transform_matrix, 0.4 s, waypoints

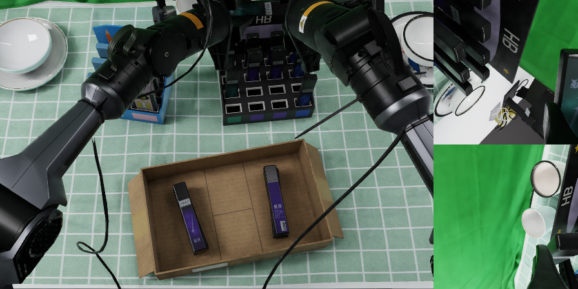R 462 -96 282, 72 20 -67, -65 -16 -74, 39. L 499 -29 236, 67 -58 -46, 65 16 74, 22. Camera 4 -2 851, 39 2 -92, 1 -100 -1
right matrix: 0.254 -0.650 0.716 0.462 -0.967 -0.160 0.198 -0.096 -0.014 -0.743 -0.669 0.282; gripper: 0.039
left matrix: 0.357 0.650 0.671 0.499 0.798 0.161 -0.580 -0.029 -0.485 0.743 -0.461 0.236; gripper: 0.022

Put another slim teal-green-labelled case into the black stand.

right matrix: 0.265 -0.643 0.719 0.477 -0.964 -0.170 0.204 -0.093 -0.009 -0.747 -0.665 0.269
left matrix: 0.358 0.650 0.671 0.499 0.798 0.160 -0.581 -0.029 -0.485 0.743 -0.461 0.236; gripper: 0.000
